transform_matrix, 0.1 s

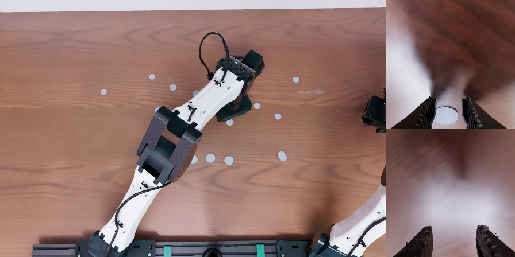R 332 -430 56, -2 1 -100, -47 -88 0, 37. L 386 -45 13, -1 0 -100, 37 -93 0, 18. Camera 30 25 906, 33 4 -94, 0 -100 -4
right matrix: 0.883 -0.469 -0.018 0.332 -0.469 -0.883 0.008 -0.430 -0.019 0.001 -1.000 0.056; gripper: 0.037
left matrix: 0.928 0.372 -0.013 0.386 0.372 -0.928 -0.004 -0.045 -0.014 -0.001 -1.000 0.013; gripper: 0.018

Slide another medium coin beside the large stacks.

right matrix: 0.883 -0.469 -0.019 0.332 -0.469 -0.883 0.009 -0.430 -0.021 0.001 -1.000 0.056; gripper: 0.038
left matrix: 0.908 0.419 -0.019 0.359 0.419 -0.908 0.005 -0.055 -0.016 -0.013 -1.000 0.016
